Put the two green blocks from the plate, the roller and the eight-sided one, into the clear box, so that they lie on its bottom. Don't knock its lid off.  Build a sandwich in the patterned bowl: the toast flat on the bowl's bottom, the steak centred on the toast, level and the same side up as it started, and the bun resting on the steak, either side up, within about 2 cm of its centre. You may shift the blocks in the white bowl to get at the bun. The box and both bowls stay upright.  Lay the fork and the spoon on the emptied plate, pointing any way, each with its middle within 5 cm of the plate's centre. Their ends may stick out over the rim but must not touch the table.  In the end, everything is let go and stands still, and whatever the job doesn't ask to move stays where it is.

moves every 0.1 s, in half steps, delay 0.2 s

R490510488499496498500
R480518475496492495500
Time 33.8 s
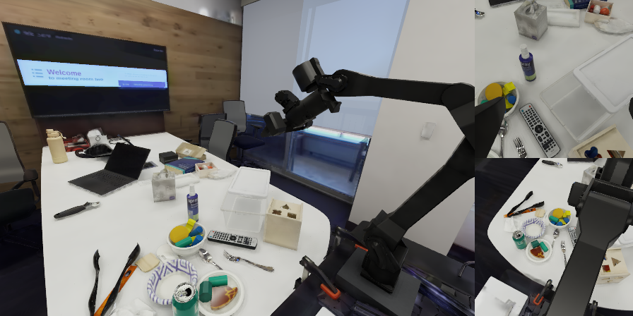C521 R534539408447561559574499567086

R456538451495484491500
R441552432493478488500
R428566417491474486500
R424566412490472488500
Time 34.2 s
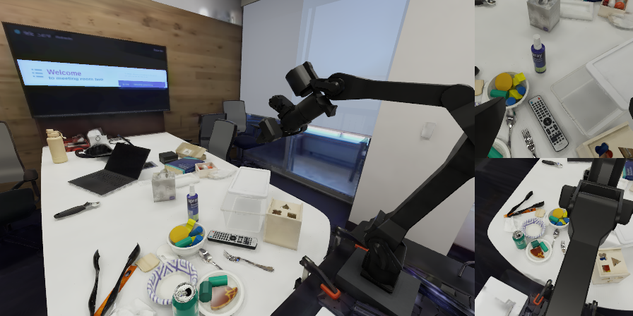C521 R525546399445566551566498575086

R422568409491470489500
R422568409491470489500
R427566412492470491500
R431560417492472494500
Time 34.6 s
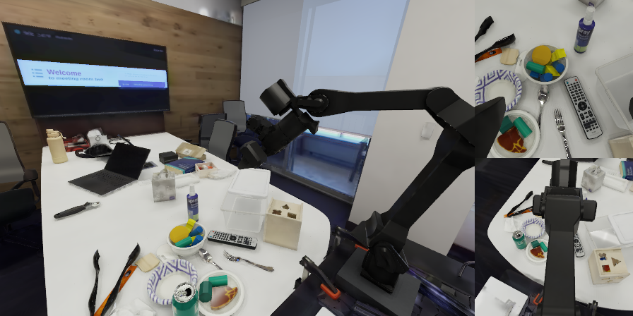C521 R510560381442574534549498587086

R450544440495480497500
R467528460496486498500
R484512484499494498500
R493504495
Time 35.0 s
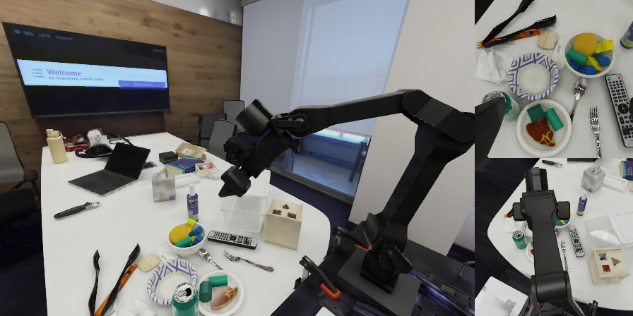C521 R500569368440577523536500593086

hold
hold
hold
R498520501492506496500
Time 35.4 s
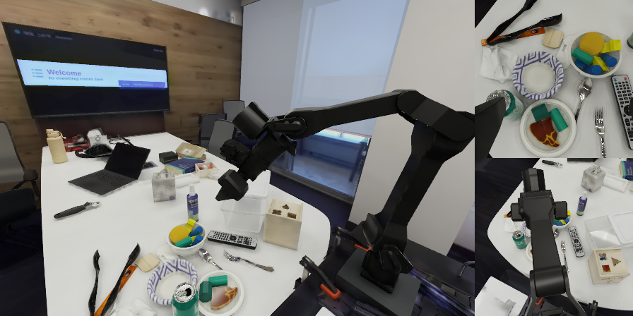C521 R499570367440577522535501594086

R498540501486514493500
R496582501472532485500
R493612501461544478500
R491634502457556473489
R491638502459560472489
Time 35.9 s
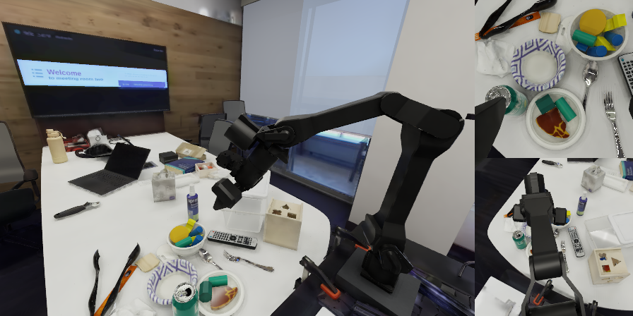C521 R498585367453586518553511584086

R493640501462562469500
R491640502466564468500
R491634502473564468500
R491626502479560468500
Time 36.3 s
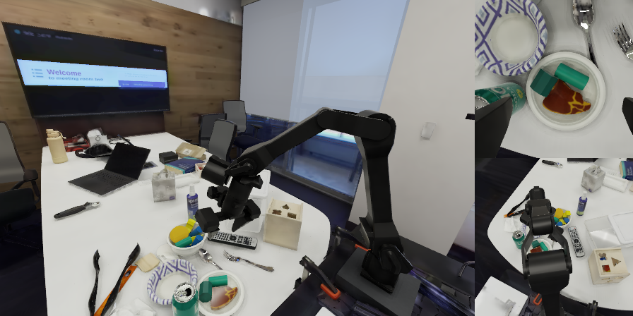C521 R497613368479597509585514550075

R494592502485544476500
R496560501492530484500
R497526500496514493500
R500508500
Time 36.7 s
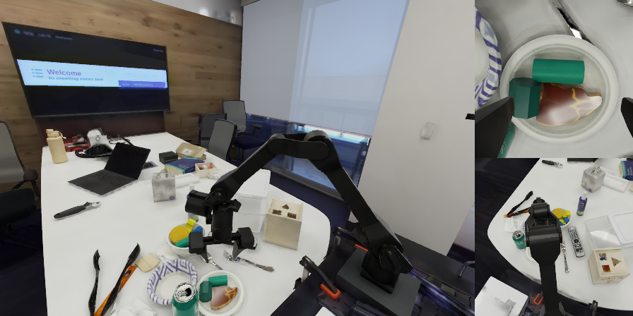C521 R496633368498600502598501518075

hold
hold
R494520499499498498500
R492538499
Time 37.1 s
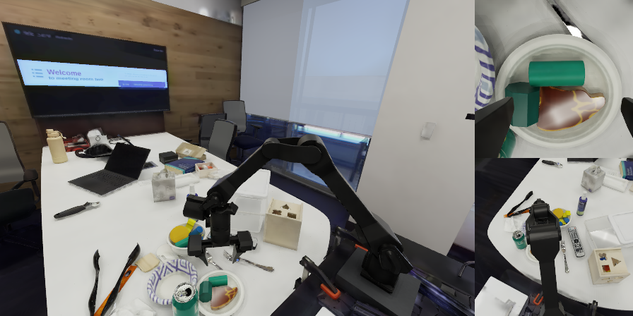C521 R496634368500600501599500516075

R490556498497496500500
R492564499
R494554499
R497540500
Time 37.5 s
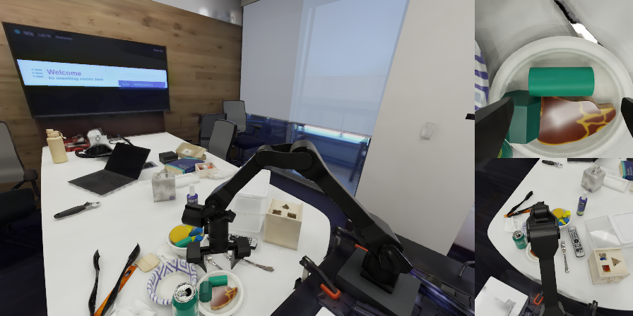C521 R495644368500600500598500518075

R498526501
R497520500
R499510498500500500477
R498504501500500500477
